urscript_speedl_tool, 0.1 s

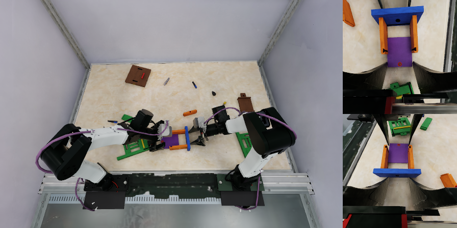R 75 840 324, -93 34 -10, -10 1 100, 59. L -67 837 308, 73 68 6, 6 1 -100, 77. Camera 862, -2 88 48, 100 3 0

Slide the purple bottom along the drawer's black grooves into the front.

speedl(in_tool([0.000, 0.000, 0.000, 0.00, 0.00, 0.00]), a=5) # right
rq_move(81) # right
speedl(in_tool([0.009, -0.001, 0.009, 0.02, 0.02, -0.07]), a=5) # left
rq_move(65) # left
